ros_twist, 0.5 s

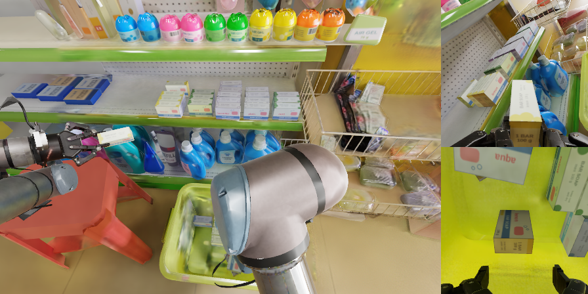R 321 -144 157, 0 -55 -84, 100 3 -2, 79. L 476 424 628, 63 -65 -42, -74 -36 -57, 34. Camera 74 -20 1093, 64 10 -76, 10 -99 -5

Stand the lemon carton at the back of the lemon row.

right_twist: {linear: {x: 0.002, y: 0.002, z: 0.003}, angular: {x: 0.00, y: -0.01, z: 0.01}}
right_gripper: {position: 0.080}
left_twist: {linear: {x: 0.000, y: 0.000, z: 0.000}, angular: {x: 0.00, y: 0.00, z: 0.00}}
left_gripper: {position: 0.000}
